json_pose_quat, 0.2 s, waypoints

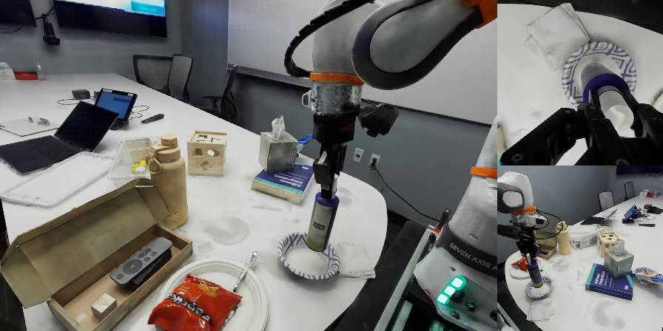R 255 118 220, -15 -5 -99, -18 98 -2, 27. Camera 71 564 489, 62 -65 -45, -70 -72 7
{"arm": {"position": [0.255, 0.118, 0.220], "rotation": [0.077, 0.091, -0.993, 0.018], "gripper": 0.027}}

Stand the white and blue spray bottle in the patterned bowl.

{"arm": {"position": [0.259, 0.126, 0.223], "rotation": [0.070, 0.097, -0.993, 0.009], "gripper": 0.000}}
